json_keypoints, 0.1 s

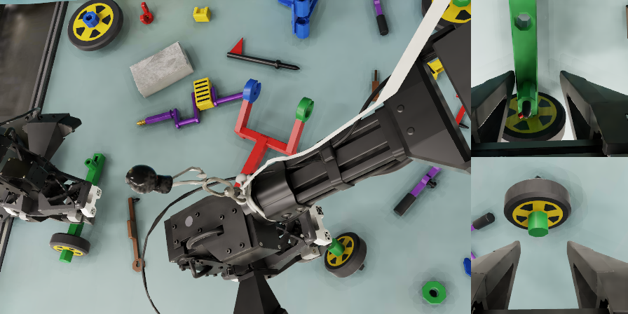R -131 -119 82, 14 -49 -86, -28 81 -51, 36. L -97 271 39, -16 -1 -99, 0 -100 1, 35. Camera -244 -205 707, 34 29 -89, 10 -96 -27
{"right": {"points": [-148.3, -60.1, 184.6, -123.2, -141.8, 95.9, -139.0, -96.7, 67.4]}, "left": {"points": [-78.0, 271.7, 157.6, -97.4, 243.4, 39.4, -97.3, 297.9, 38.9]}}

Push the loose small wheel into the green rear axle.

{"right": {"points": [-148.1, -60.0, 184.7, -123.0, -141.8, 96.1, -138.8, -96.5, 67.4]}, "left": {"points": [-79.5, 277.3, 150.9, -98.9, 251.5, 32.3, -98.1, 305.2, 32.6]}}
